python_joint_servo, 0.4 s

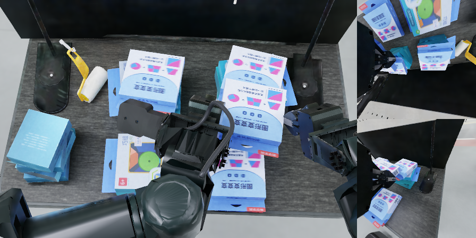R joints -17 -43 41 -112 -135 -27 -53, 508 -172 177, 59 26 -77, -74 -21 -64, 0. L joints -41 16 -76 -98 134 -57 47, 527 -29 181, 66 -24 -71, 69 -17 70, 0. Camera 163 29 907, 42 1 -91, 2 -100 0
right.servo_j([-0.298, -0.750, 0.724, -1.955, -2.354, -0.470, -0.924])
right.gripper.move(0.000)
left.servo_j([-0.711, 0.285, -1.321, -1.703, 2.344, -1.002, 0.827])
left.gripper.move(0.000)

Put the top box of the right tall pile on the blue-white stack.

right.servo_j([-0.173, -0.812, 0.733, -2.063, -2.327, -0.470, -0.857])
left.servo_j([-0.610, 0.312, -1.404, -1.830, 2.238, -1.168, 0.824])
